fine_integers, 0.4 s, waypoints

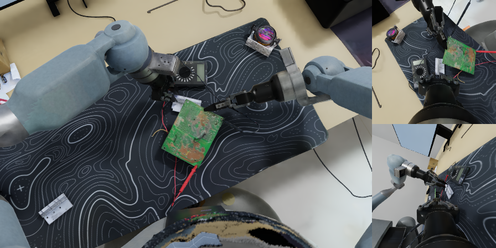R 353 -69 84, -11 97 -24, 28 -20 -94, 2. L 410 3 28, -12 -32 -94, -93 38 0, 17. Camera 118 13 1028, 21 -3 -98, -13 -99 0
35322,-6930,8429,-17829,-3295,-1051,219,41020,269,2757,15861,-23585,2839,1696

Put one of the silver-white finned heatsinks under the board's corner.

35331,-6931,8428,-17841,-3311,-1050,0,40709,-44,1841,15861,-23610,2811,0
